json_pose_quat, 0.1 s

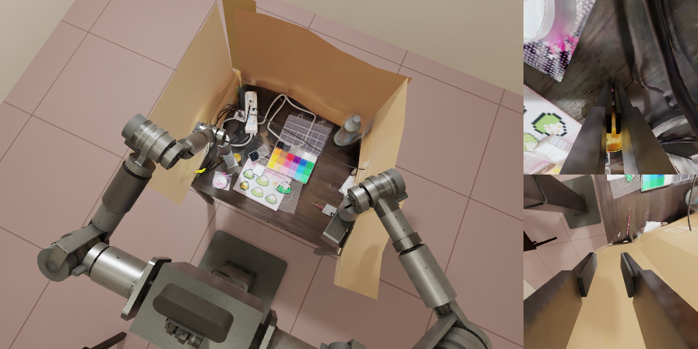R 375 -238 430, -3 -10 -99, 98 -18 -1, 25. L 501 218 14, 0 1 -100, 64 77 0, 2. Camera 192 -77 1407, 22 10 -97, 42 -91 0
{"right": {"position": [0.375, -0.238, 0.430], "rotation": [0.032, 0.766, 0.641, -0.044], "gripper": 0.025}, "left": {"position": [0.501, 0.218, 0.014], "rotation": [0.002, -0.342, -0.940, -0.002], "gripper": 0.002}}

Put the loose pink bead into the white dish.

{"right": {"position": [0.374, -0.238, 0.433], "rotation": [0.032, 0.766, 0.641, -0.042], "gripper": 0.026}, "left": {"rotation": [0.002, -0.342, -0.940, -0.001], "gripper": 0.000}}
